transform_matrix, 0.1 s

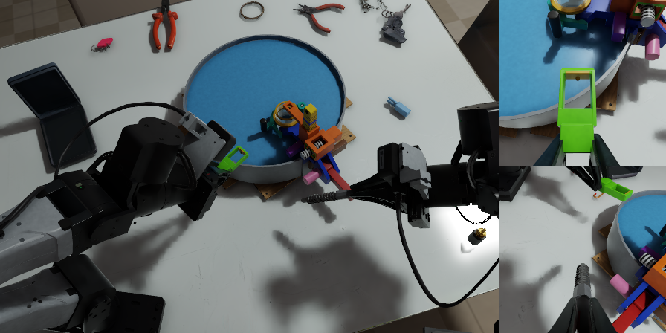R 197 -82 133, 2 91 -42, 99 5 15, 9. L 218 133 117, 58 -44 -68, -61 -79 0, 18. Camera -88 -1 737, 46 12 -88, 13 -99 -7
right matrix: -0.152 0.988 0.018 0.197 0.414 0.047 0.909 -0.082 0.897 0.146 -0.417 0.133; gripper: 0.009
left matrix: 0.537 -0.609 0.583 0.218 -0.416 -0.793 -0.445 0.133 0.734 -0.004 -0.680 0.117; gripper: 0.018

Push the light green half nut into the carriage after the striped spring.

right matrix: -0.152 0.988 0.018 0.197 0.415 0.047 0.909 -0.082 0.897 0.145 -0.417 0.133; gripper: 0.000
left matrix: 0.501 -0.682 0.533 0.208 -0.464 -0.732 -0.499 0.096 0.731 0.003 -0.683 0.115; gripper: 0.004
